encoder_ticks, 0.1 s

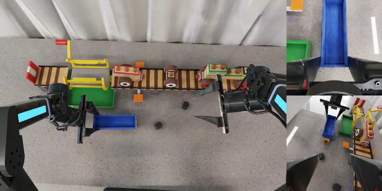R joints -10 113 69 -58 -59 59, 331 -158 218, 5 85 -52, 96 10 25, 57. L joints 4 123 59 -27 31 -85, 320 181 62, 0 -52 -85, -100 1 0, 52. Camera 150 3 845, 33 1 -94, -1 -100 -1
1930,3328,2837,1389,1382,2724,57,2094,3448,2716,1736,2400,1085,52

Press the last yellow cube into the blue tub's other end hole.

1930,3328,2837,1389,1382,2724,58,2094,3448,2716,1736,2400,1085,67
